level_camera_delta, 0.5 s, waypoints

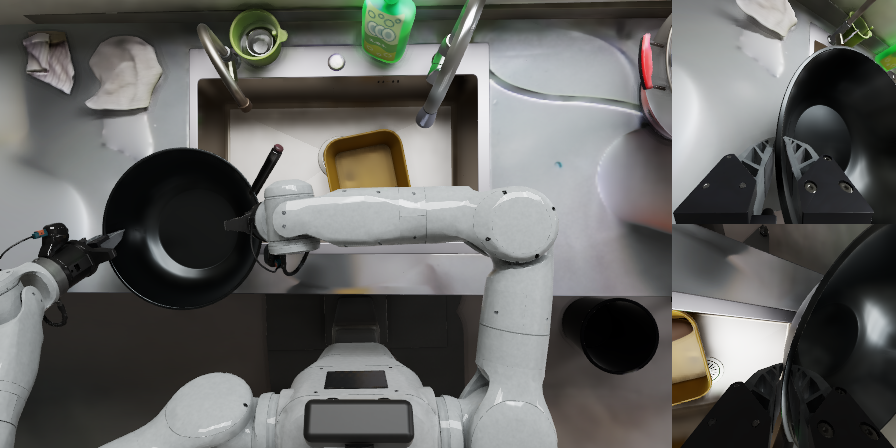R -188 957 14, -38 92 -1, -92 -38 -9, 6. L -468 961 -16, 31 85 44, 92 -38 8, 7. Camera 1243, -4 100 1, 100 4 0

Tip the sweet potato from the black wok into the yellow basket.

R430502500499495501494 L432502495500495500493
